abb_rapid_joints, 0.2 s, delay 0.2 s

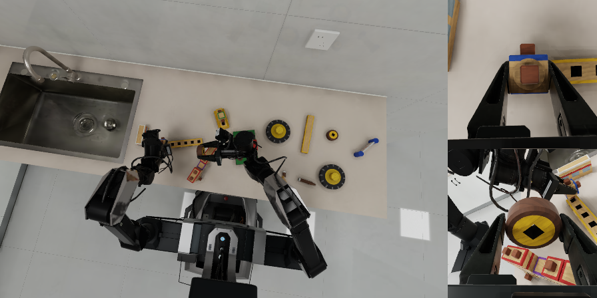R joints 38 143 -93 -32 58 16, 358 124 198, -12 98 -15, 86 3 -50, 51. L joints -6 117 -37 -32 11 -14, 395 328 62, 64 12 -76, 21 -98 2, 31. Camera 239 20 950, 18 3 -98, 13 -99 -1
T_ROB_R: MoveAbsJ [38.5,143.0,-92.7,-32.3,57.9,16.4], vmax, fine, tool0;
T_ROB_R: g_MoveTo 51.1;
T_ROB_L: MoveAbsJ [-6.0,116.9,-36.6,-31.6,11.3,-14.1], vmax, fine, tool0;
T_ROB_L: g_MoveTo 31.4;

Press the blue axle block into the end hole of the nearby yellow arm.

T_ROB_R: g_MoveTo 10.4;
T_ROB_L: MoveAbsJ [-7.0,118.7,-36.1,-33.2,13.8,-16.4], vmax, fine, tool0;
T_ROB_L: g_MoveTo 0.0;
